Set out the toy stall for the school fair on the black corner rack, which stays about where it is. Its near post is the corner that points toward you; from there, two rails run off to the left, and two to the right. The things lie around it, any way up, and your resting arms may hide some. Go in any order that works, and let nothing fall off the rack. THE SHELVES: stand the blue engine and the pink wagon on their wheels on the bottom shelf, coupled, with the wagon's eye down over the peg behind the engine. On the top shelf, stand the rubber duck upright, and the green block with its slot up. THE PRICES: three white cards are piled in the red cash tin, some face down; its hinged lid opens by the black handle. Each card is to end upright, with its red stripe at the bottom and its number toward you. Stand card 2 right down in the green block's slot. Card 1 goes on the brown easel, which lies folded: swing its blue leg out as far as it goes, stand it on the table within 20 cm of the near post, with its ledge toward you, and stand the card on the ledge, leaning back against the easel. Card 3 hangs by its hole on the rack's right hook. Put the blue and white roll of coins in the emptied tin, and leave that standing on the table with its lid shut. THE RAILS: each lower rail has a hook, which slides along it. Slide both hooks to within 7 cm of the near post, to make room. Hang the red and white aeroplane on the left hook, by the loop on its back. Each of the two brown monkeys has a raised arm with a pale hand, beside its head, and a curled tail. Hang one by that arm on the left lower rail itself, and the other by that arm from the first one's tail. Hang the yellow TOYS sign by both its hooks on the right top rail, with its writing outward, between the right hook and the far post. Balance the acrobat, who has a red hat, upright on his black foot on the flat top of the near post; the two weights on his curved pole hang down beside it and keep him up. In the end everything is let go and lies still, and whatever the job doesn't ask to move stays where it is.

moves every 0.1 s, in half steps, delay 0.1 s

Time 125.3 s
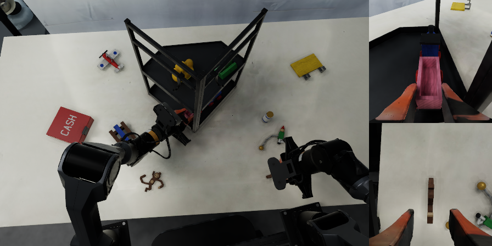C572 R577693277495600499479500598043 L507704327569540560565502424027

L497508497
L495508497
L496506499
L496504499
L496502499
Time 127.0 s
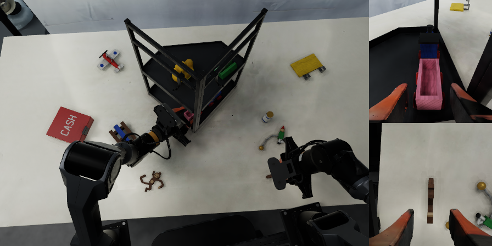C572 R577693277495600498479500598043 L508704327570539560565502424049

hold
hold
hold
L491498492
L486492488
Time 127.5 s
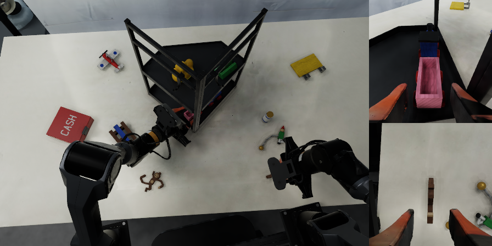C572 R577693277495600498479500598043 L507705327569540560565502424049

L477486480
L474478476
L482480482
L485478486
L488478487506502498500
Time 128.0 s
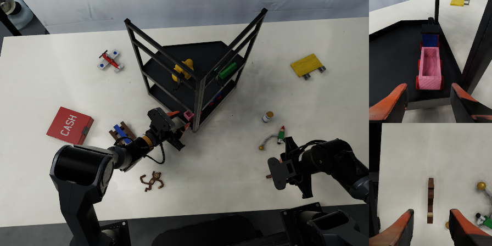C572 R577693277495600499479500598043 L502704322568542559565501424049

L486476488505502496500
L488478487506502498500
L490478488
L492480488
L491480490
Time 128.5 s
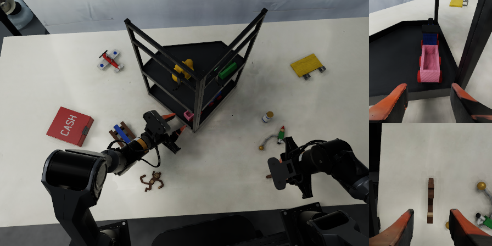C572 R577693277495600498479500598043 L499702320568542560565501424049

L491480492
L496482495
L501486498
L502488499
L502488501
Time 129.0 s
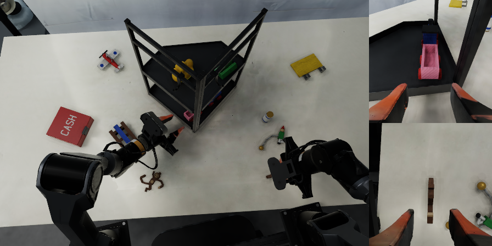C572 R577693277495600498479500598043 L498701319569542560565501424049

L502488499
L504488499
L502490501
L502492501
hold
hold
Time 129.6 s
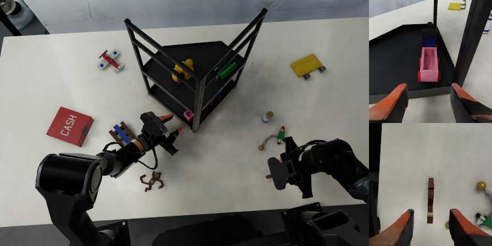C572 R577693277495600498479500598043 L498699318569540560565502424049

hold
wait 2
R499522498
R499540496499502502500
R498540494
R498538499
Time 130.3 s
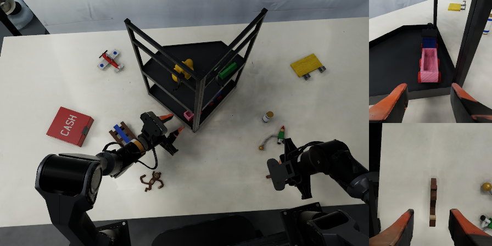C572 R577697276496600497479502598043 L498699319569540560565502424049

R494534500
R493534498
R493530498
R495522497
R495520497
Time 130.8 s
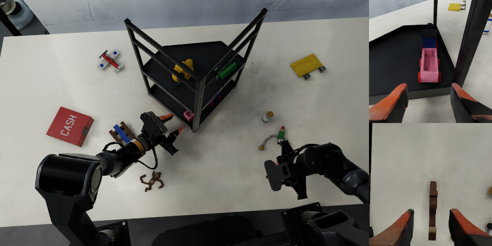C572 R577702277495600497480502598043 L498699319569540560565502424049

R494520495
R493520496
R493520496
R494516495
R494512495
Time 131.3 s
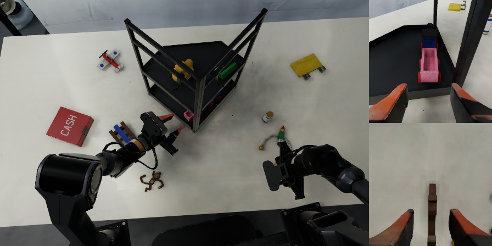C572 R577706277495600498481501598043 L498699319569540560565502424049

R494508495
R494504495
R496504495
R496504493
R496504493
R496502495
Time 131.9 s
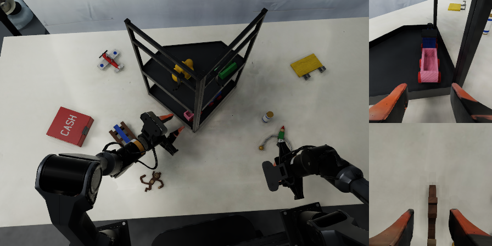C572 R577706276495600497480502598043 L498699319569540560565502424049

hold
hold
hold
hold
R500500500500498500460
R500500500500498500460
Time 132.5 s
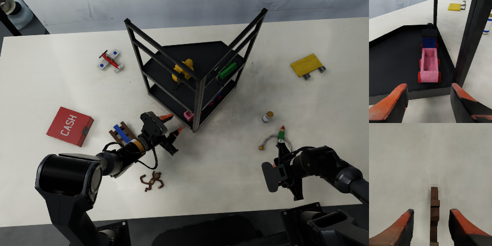C572 R577707276494600497480502598028 L498699319569540560565502424049

R500500500500500500472
R500500500500500500492
R499500504501500502492
R499500504502500501492
hold
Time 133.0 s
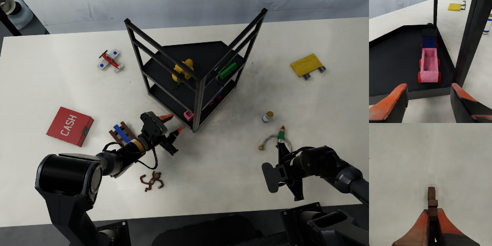C572 R576707276494600497479502598009 L498699319569540560565502424049

hold
hold
hold
R500486500 L495476485506494507500
R500472500 L492452467515490514500
R500470500 L492456465513490515500
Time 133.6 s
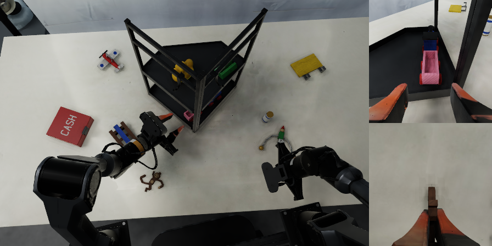C572 R576705276494600499479500598008 L497695317567539564566507426049

R500450500498502499492 L496452451516488520500
R502430499 L496444439520484525500
R489442499490514503492 L498438432523484527500
R480464496483526505492 L496444432522486525500
R470482497479536506492 L496454439519490521500
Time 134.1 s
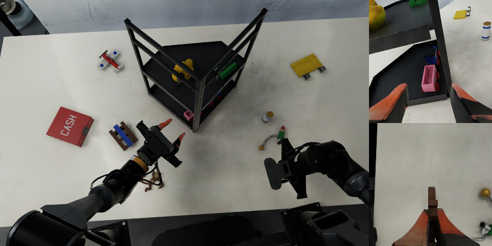C572 R574696277492600496485503599008 L498680306556535575569531434049

R461488497476542509492 L497462440516492520500
R458490498474544510492 L497470442513496521495
R455492497472544511492 L497474442511498522495
R453492497471544509492 L501486441509500522500
R453490497471544509492 L506494442507502523500
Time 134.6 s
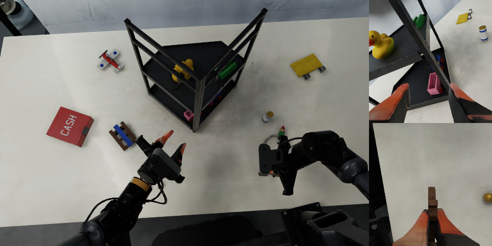C572 R566695277482597484515519597008 L500670294551531580564549441045

R454488499471544509492 L514506442504504526500
R454488499472544511492 L520512442503504530500
R454488499472542511492 L530520441500504535500
R454488501471540509492 L538524439497504540500
R466488500479530506492 L529524456497502532500
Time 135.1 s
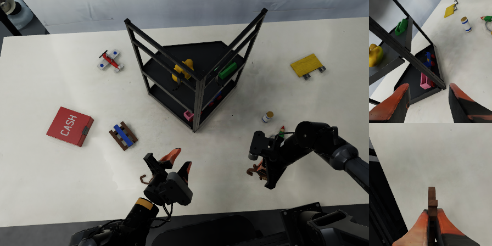C572 R557694277469592475541536584008 L506671282548538579550562440045

R465488502479530506492 L513522475498500521500
R461486501475534507492 L503514491498498509500
R456484505471538509492 L503508495
R452484506469540509492 L503506497
R452482506469540509492 L505506496
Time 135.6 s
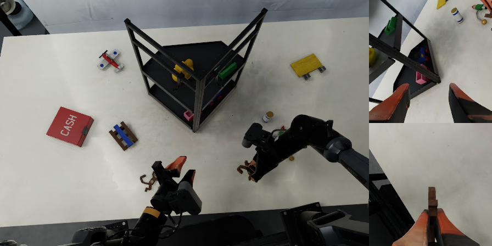C572 R549693279458586471558550564008 L507673279544542579545566440045

R452482506469542509492 L505508496
R452480508469542509492 L503506497
R450480509467540510492
R452478512467540510492
R451478511467538510492
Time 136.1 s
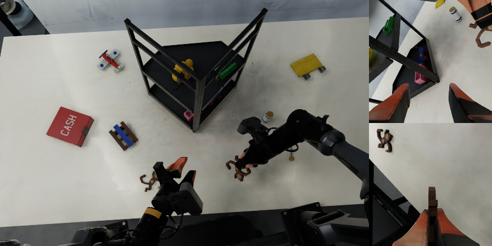C572 R540690281445578470571563532008 L507674279544543579544566439045

R452476512467538510492
R452476512468538512492
R452476514468538512492
R452476514468538512492
R451476517467538510492
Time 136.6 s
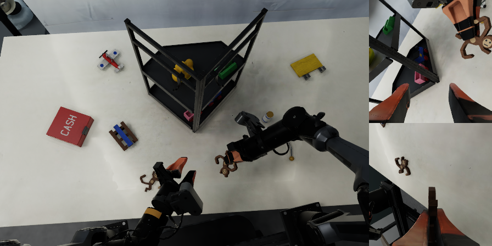C572 R532687284432568472571570498008 L507674279544543579544566439045

R452476521467538510492
R453476525467538510492
R456476526467538510492
R468482518479526506492
R472482517481522508492
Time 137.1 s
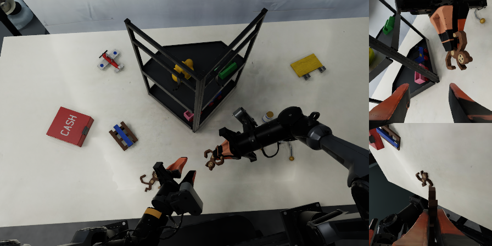C572 R523684289422559478562570464008 L507674279544543579544566439045

R472484517481520508492
R472482517481522508492
R478486511487514506492
R482486510489512505492
R482488510489512505492
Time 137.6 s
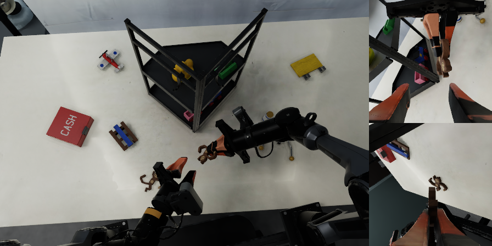C572 R520683291418555483555567450008 L507674279544543579544566439045

R480486510487512504492
R480486510487514504492
R480486510487514506492
R483488507491510505492
R489490503495504504492
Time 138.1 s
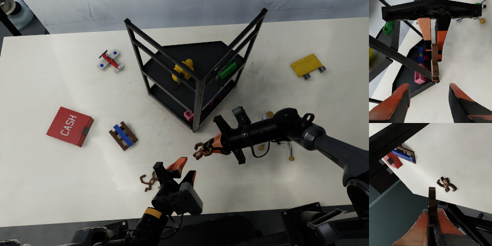C572 R517681293415552488548563439008 L507674279544543579544566439045

R494494500
R496494499
R496494499
R496494499
R496494499
R496494499
R497494497
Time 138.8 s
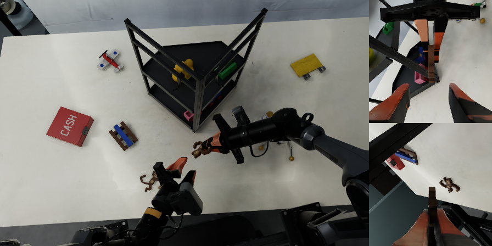C572 R516681294415552488547563438008 L507674279544543579544566439045

R499496496
R499498496
hold
hold
hold
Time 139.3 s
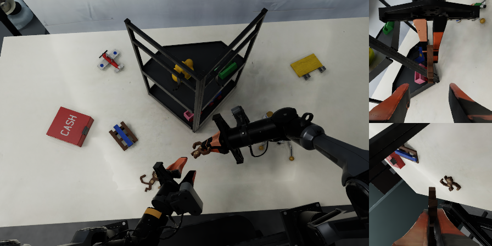C572 R516681293415551487547563438008 L507674279544543579544566439045

L508506512
L515512523
L521516529499500498500
L526516530
L521512521
L518510518
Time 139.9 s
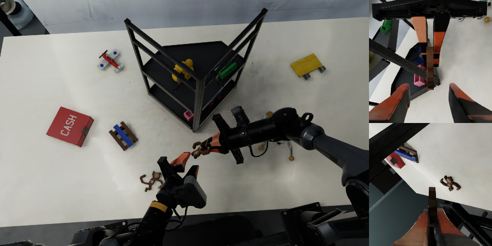C572 R516681293415551487547563438008 L510677283544543579545566440045

L516510518
L516510518
L513508515
L512508513
L510508514
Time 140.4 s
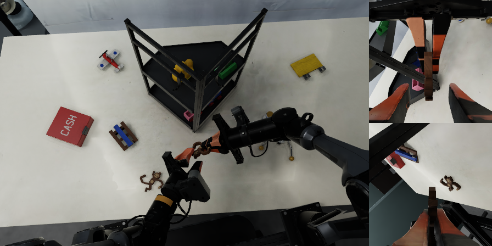C572 R516681293415551487547563438008 L512678287544543579545566439045

L511508516
L510506514
L509504508
L506502505
L503502503
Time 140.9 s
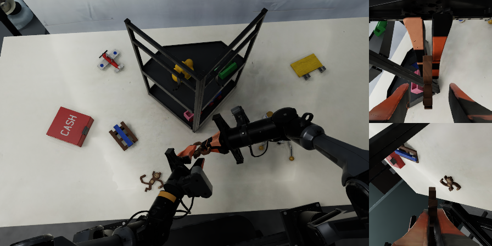C572 R516681293415551487547563438008 L514680288544543579545566439045

hold
hold
hold
hold
hold
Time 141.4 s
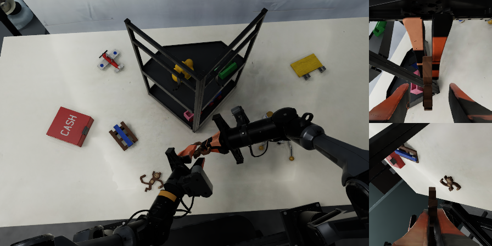C572 R516681293415551487547563438008 L514680289544543578545565439045

L500500500501500498460
L500500500501500498460
L498500501502500499471
L498500499501500502491
L498502499501500502493
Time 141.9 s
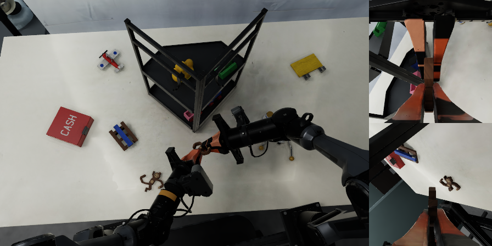C572 R516681293415551487547563438008 L514680289545543579546565439008

L498502499501500502493
L496500501501500502493
hold
hold
hold
hold
R500498500500500500520
R500500500500500500520
R500500500500500500514
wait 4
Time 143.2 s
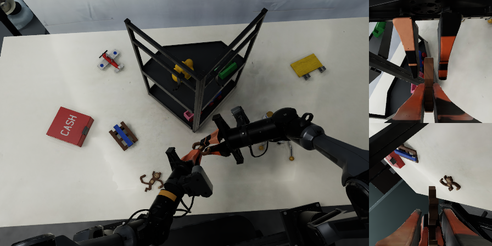C572 R516681293415551487547563438027 L514680289545543579544566439008

R509494502
R518488503
R528482504
R540478507
R557472508
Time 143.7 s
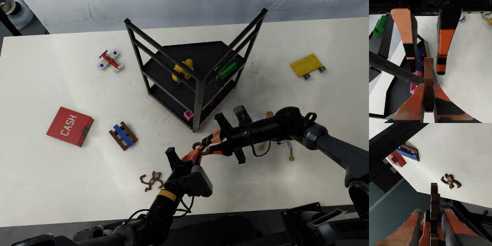C572 R518678294414550487547563438027 L514680289545543578545565439008

R569464508
R554474505
R530488502
R512498498
R509500502
